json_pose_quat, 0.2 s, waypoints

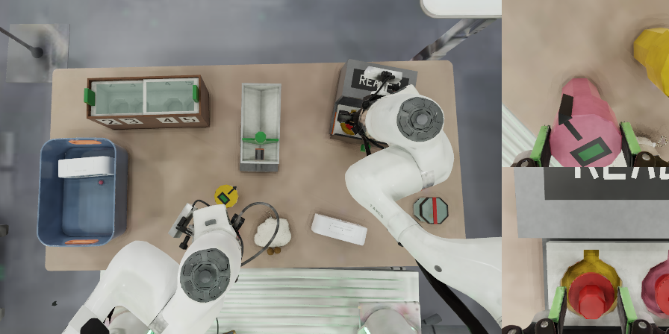R 641 -280 62, 23 -5 -97, -21 -98 0, 44. L 338 69 92, 0 0 -100, 86 -52 0, 60. Camera 457 -1 845, 8 1 -100, -2 -100 -1
{"right": {"position": [0.641, -0.280, 0.062], "rotation": [0.013, 0.987, -0.103, 0.120], "gripper": 0.044}, "left": {"position": [0.338, 0.069, 0.092], "rotation": [0.001, -0.870, -0.492, -0.002], "gripper": 0.060}}

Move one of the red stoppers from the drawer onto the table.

{"right": {"position": [0.641, -0.280, 0.061], "rotation": [0.012, 0.987, -0.103, 0.121], "gripper": 0.004}, "left": {"rotation": [0.001, -0.871, -0.492, -0.001], "gripper": 0.020}}
